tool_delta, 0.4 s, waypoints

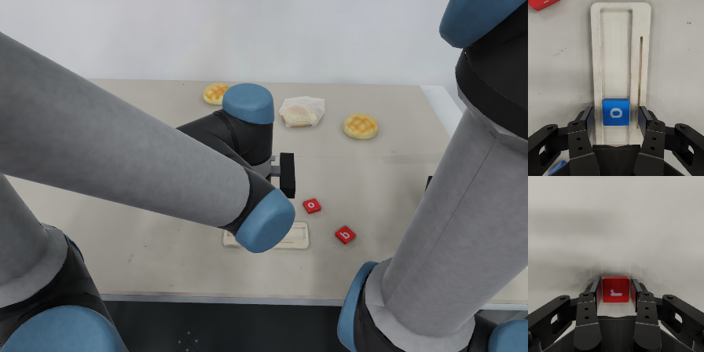R 354 569 444, 0 100 0, -2 0 -100, 34. L -20 565 440, 0 100 -1, -3 -1 -100, 50. Camera 593, 1 70 72, 100 -1 0

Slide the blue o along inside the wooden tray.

R499501488500500500515 L500499498500501500450
